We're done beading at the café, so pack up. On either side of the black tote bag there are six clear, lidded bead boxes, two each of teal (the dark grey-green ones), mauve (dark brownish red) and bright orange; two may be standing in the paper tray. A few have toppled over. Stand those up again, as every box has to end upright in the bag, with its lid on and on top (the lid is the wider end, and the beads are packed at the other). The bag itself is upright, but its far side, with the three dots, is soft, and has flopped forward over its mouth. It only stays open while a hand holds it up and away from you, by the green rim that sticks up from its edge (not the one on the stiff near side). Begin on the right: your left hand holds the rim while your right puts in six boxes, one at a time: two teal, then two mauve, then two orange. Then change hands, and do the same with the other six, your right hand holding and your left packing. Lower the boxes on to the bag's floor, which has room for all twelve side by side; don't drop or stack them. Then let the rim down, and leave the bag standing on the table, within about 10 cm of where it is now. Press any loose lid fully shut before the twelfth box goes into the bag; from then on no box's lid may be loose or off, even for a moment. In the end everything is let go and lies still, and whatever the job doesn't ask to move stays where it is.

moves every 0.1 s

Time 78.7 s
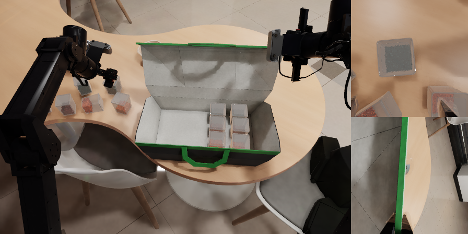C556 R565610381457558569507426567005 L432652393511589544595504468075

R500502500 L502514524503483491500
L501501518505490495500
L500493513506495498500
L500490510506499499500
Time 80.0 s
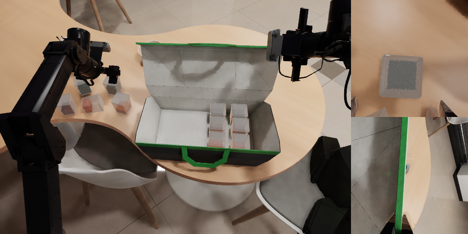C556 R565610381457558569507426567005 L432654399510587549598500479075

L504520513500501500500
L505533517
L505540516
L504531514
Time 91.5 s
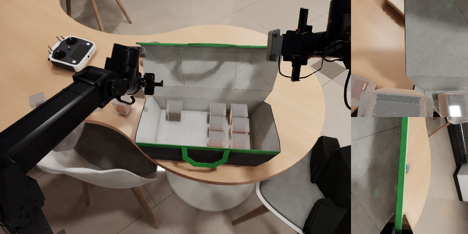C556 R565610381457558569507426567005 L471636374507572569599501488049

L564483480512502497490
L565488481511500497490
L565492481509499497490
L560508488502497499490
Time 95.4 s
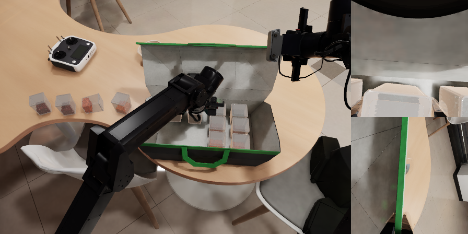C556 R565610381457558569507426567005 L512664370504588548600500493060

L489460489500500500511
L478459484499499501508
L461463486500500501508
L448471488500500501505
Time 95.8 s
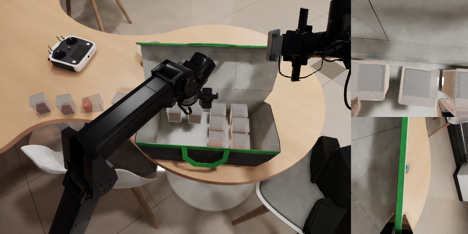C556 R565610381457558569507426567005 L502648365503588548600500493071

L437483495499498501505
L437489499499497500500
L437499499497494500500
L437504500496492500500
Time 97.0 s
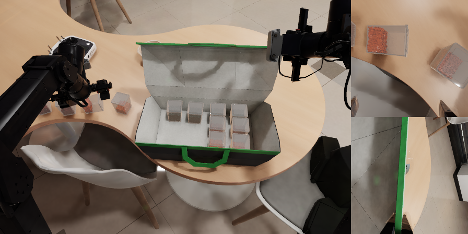C556 R565610381457558569507426567005 L424648369491592539597500523075

L438508510497497499500
L438510509496497499500
L437510508496497499500
L438510508496497499500
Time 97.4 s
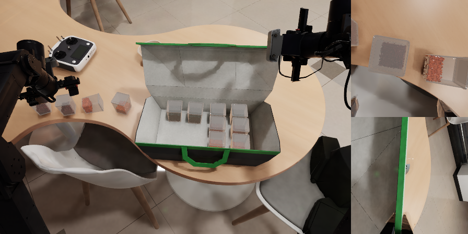C556 R565610381457558569507426567005 L398649373489592536595500530075

L441509507496497499500
L444509507496497498500
L454509505496498498500
L462510503496498498500
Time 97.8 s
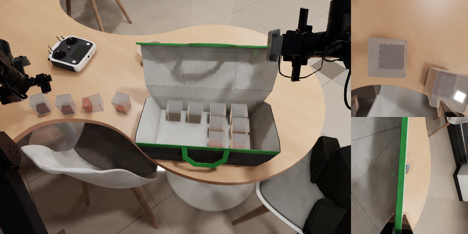C556 R565610381457558569507426567005 L375651376486593534593501536075

L482508501497500498500
L498507500498501498500
L505505500
L505504501
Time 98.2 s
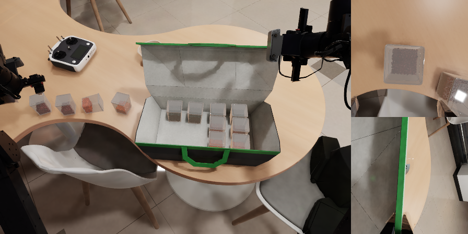C556 R565610381457558569507426567005 L371652376486594532593501537075

L504504501
L504504501
L502504500
L502503500
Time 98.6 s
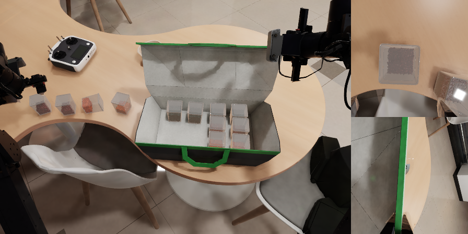C556 R565610381457558569507426567005 L372652376488594532593500536075

L501502500
hold
hold
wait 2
L496512506
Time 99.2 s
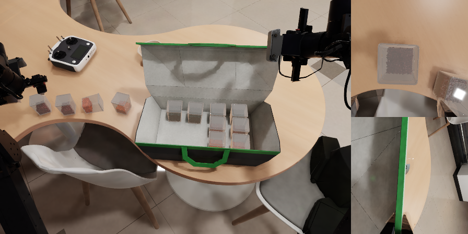C556 R565610381457558569507426567005 L373653377488594532593500536075

L493523512
L491532518
L491532520
L493525518
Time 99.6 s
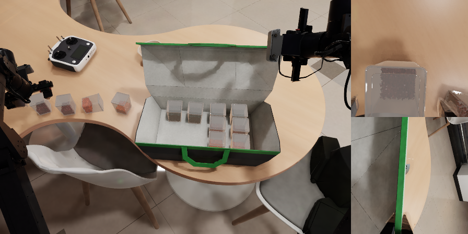C556 R565610381457558569507426567005 L370666382489595530593500536075

L495519515
L497509510502500501485
L498502506502500501485
L499498504502500501466
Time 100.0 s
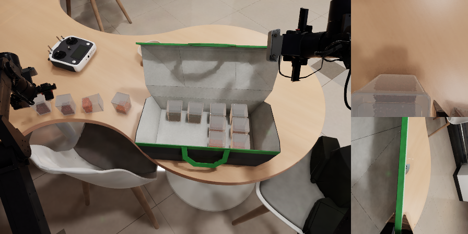C556 R565610381457558569507426567005 L369670384488594531594500535056

L499498503501500500474
L499498502501500500486
L499498501501500500489
L499498501501500500489
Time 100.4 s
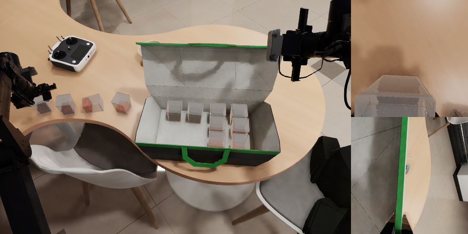C556 R565610381457558569507426567005 L369670385488594531594500535047

L499498501501500500489
L500485493503501501490
L501471486505503502490
L504454480508505503490
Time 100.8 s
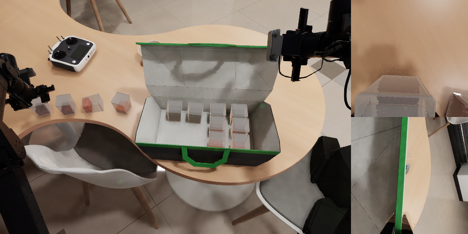C556 R565610381457558569507426567005 L371665380489594533594499533047

L507443481512506505490
L526447481512508504490
L542455482511509504490
L556465484509509503490
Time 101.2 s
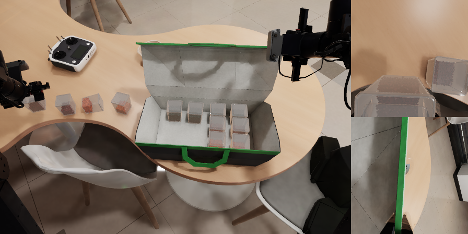C556 R565610381457558569507426567005 L381648371489589545597500524047

L564469488508509502490
L564474488507508501490
L563478488506506501490
L563481488506506501490
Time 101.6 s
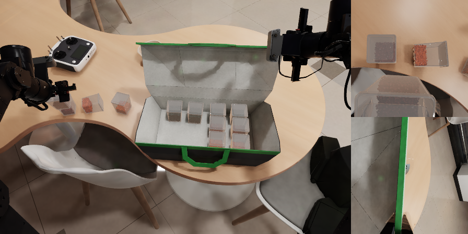C556 R565610381457558569507426567005 L408640365495585552599499511047

L562482489506505502490
L563484490505504501490
L565485491505504501490
L565488491505503500490
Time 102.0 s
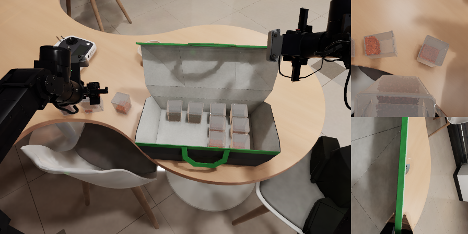C556 R565610381457558569507426567005 L434635360500583556600499502047

L565490492505503500490
L564492494505502500490
L564494495505502500490
L565498497504502500490
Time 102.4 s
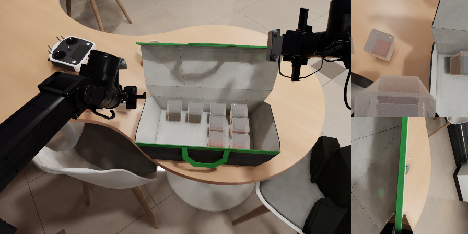C556 R565610381457558569507426567005 L460633356504581559600499494047

L565503498503501500490
L561515496497501501490
L558525494493501502490
L543539491486500503490
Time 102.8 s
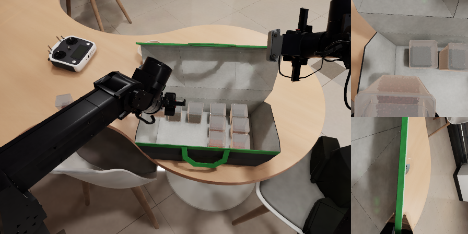C556 R565610381457558569507426567005 L485641354507585553599499488047

L532546489482499503490
L518540491483498502490
L509532493486498502490
L503515496492499501490
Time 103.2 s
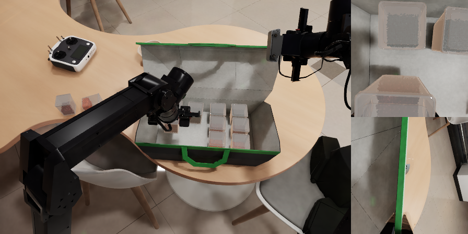C556 R565610381457558569507426567005 L492656350504594534599500489047

L500504499497499501490
L499498501
L499498502
L498500501
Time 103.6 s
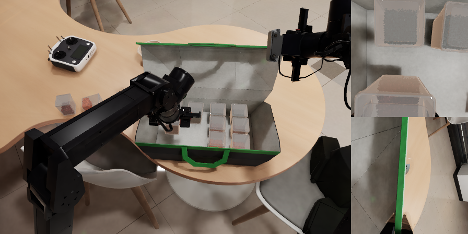C556 R565610381457558569507426567005 L492656350504594533599499489047

L498500501
L498499501
L498499501
hold
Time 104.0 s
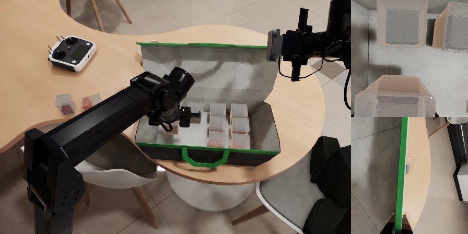C556 R565610381457558569507426567005 L492656350503594533599500490047

hold
hold
hold
L501509503499500500490
L501518505498499500490
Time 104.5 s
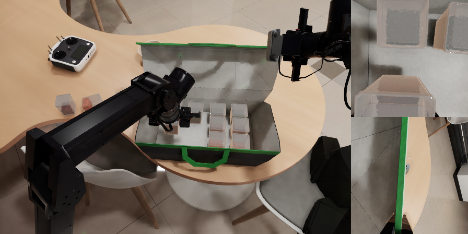C556 R565610381457558569507426567005 L492658351503595532599501490047

L502525508497499500490
L503526511
L503521510
L504514509499501498490
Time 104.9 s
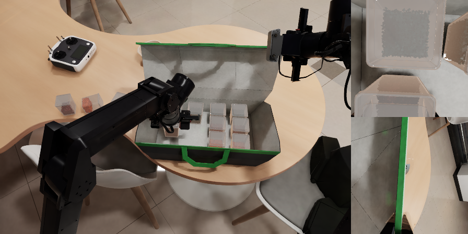C556 R565610381457558569507426567005 L492666354501595530600502492047

L503507505
L504504501
L504500500
L503500500
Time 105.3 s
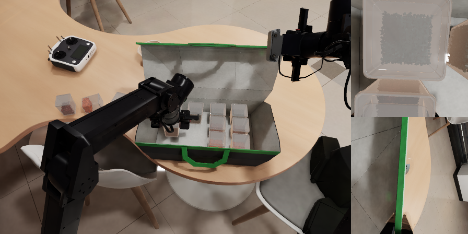C556 R565610381457558569507426567005 L492668355501596530600501492047

L503500500500501499514
L503501499500501499510
L503501499500501499506
L502501499
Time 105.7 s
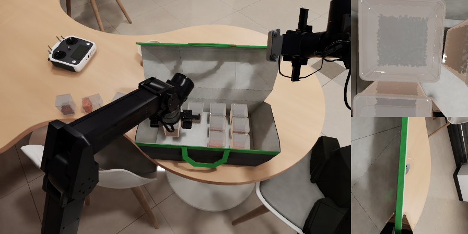C556 R565610381457558569507426567005 L492668356502595530600500491056

L501501498
hold
L499485496500500500507
L498468493500500500507
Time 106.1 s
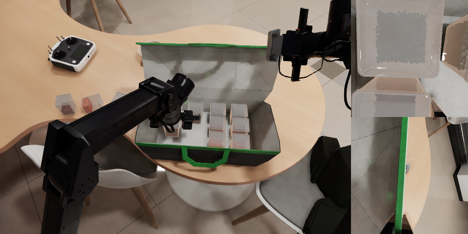C556 R565610381457558569507426567005 L492666354502596529600501491060

L494453495502499500511
L490447499503499500508
L470453505505499500509
L451459509507499501506
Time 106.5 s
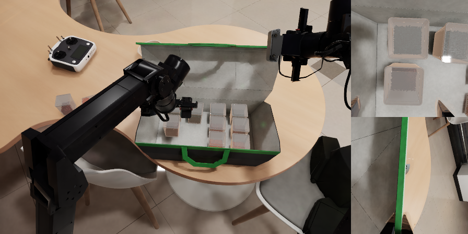C556 R565610381457558569507426567005 L487648355504594534600499490072

L435474518506495501505
L433487522505493501500
L433502522502492501500
L434508521501493500500
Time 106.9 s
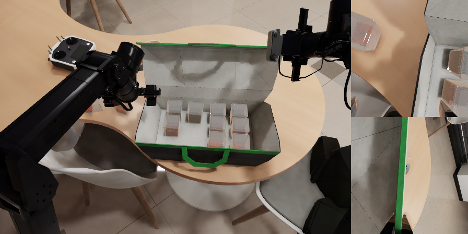C556 R565610381457558569507426567005 L461645362499593538600500501075

L434508520501494500500
L433507518501495500500
L433506516501496500500
L433506515501496500500
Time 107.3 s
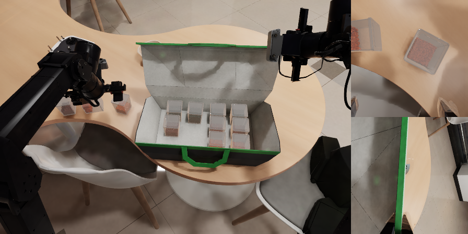C556 R565610381457558569507426567005 L435648368496593538600500509075

L433507515500497500500
L432509515500497500500
L434508514500497500500
L437507514500497500500
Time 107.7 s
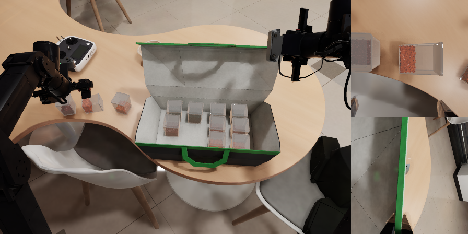C556 R565610381457558569507426567005 L408651374494593537599500516075

L450506511
L460506507499499499500
L479503504
L494501502
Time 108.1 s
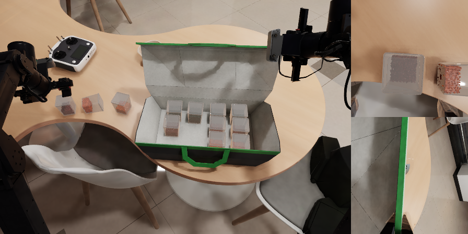C556 R565610381457558569507426567005 L394653376493593536598500519075

L502500500
hold
hold
hold
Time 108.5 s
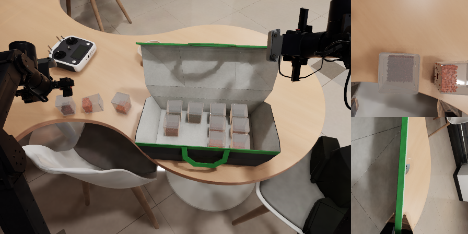C556 R565610381457558569507426567005 L395653376494593536598500518075

hold
hold
L499512505
L498523511
L497533515
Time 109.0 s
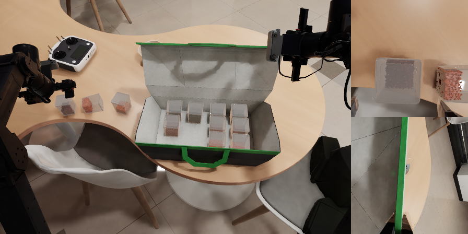C556 R565610381457558569507426567005 L395658378494593536598500517075

L497535515
L498528513
L498522511
L498512507502500501485
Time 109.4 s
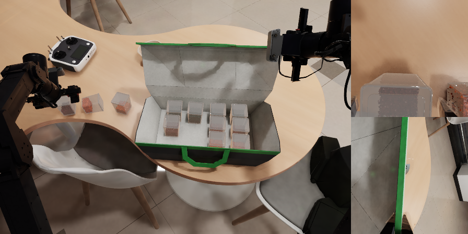C556 R565610381457558569507426567005 L394669382494593536598500517072

L499506504501500501485
L500501503501500500466
L500500502501500500473
L500500502501500500485
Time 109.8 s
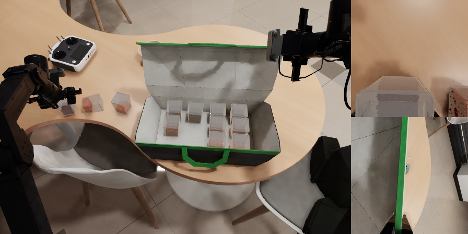C556 R565610381457558569507426567005 L393670382494593536598500517048

L500500502501500501489
L500500502501500500489
L500500501501500500489
L501486496502499500490
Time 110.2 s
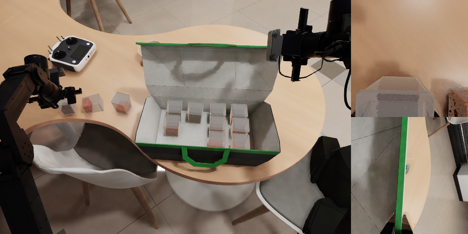C556 R565610381457558569507426567005 L394670383494593537598500517047

L503472491503499501490
L514456480507498502490
L525448473511497502490
L540453473515501502490
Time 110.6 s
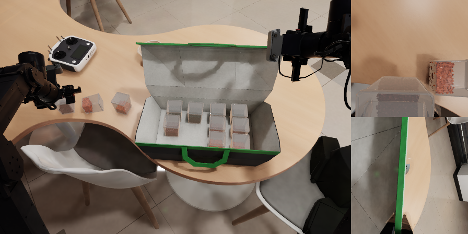C556 R565610381457558569507426567005 L401656374492590544598500518047

L548460477517504503490
L554468479517508503490
L556470482518509502490
L557472483518511501490
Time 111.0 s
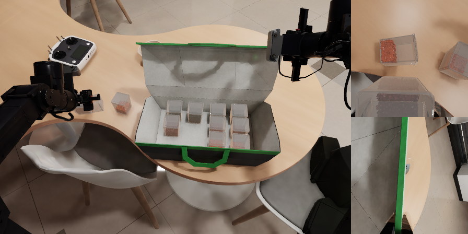C556 R565610381457558569507426567005 L423646364497579561600500505047

L557473484518511501490
L558476484516511500490
L559478484514511499490
L560480483511510499490
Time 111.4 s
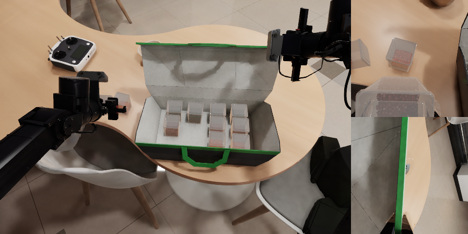C556 R565610381457558569507426567005 L447639356509568572599500487047

L560482483509508499490
L560485482506507499490
L559488481503506499490
L559490480500504500490
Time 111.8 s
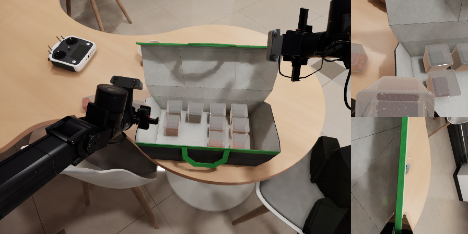C556 R565610381457558569507426567005 L472635348519565574597500474047

L560492480497503500490
L559501482493501502490
L558506484490499503490
L552519493485495505490
